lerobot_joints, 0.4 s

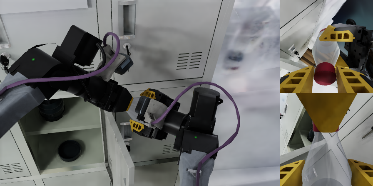R joints -23 49 42 -24 -65 -65, 263 -179 492, 68 70 -21, 66 -47 58, 61. L joints -47 101 115 -63 21 -7, 258 -137 538, 14 -70 -70, -78 -52 36, 30. Camera -230 -77 1112, 66 -13 -74, -16 -99 3
{"right_j1.pos": -23.1, "right_j2.pos": 49.2, "right_j3.pos": 42.4, "right_j4.pos": -23.9, "right_j5.pos": -65.4, "right_j6.pos": -65.3, "right_grip.pos": 66, "left_j1.pos": -47.3, "left_j2.pos": 101.2, "left_j3.pos": 115.0, "left_j4.pos": -62.9, "left_j5.pos": 21.4, "left_j6.pos": -7.0, "left_grip.pos": 32}

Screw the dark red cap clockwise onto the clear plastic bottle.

{"right_j1.pos": -23.1, "right_j2.pos": 49.0, "right_j3.pos": 42.2, "right_j4.pos": -23.5, "right_j5.pos": -65.9, "right_j6.pos": -65.0, "right_grip.pos": 22, "left_j1.pos": -47.6, "left_j2.pos": 100.9, "left_j3.pos": 115.0, "left_j4.pos": -63.7, "left_j5.pos": 20.4, "left_j6.pos": 47.2, "left_grip.pos": 29}
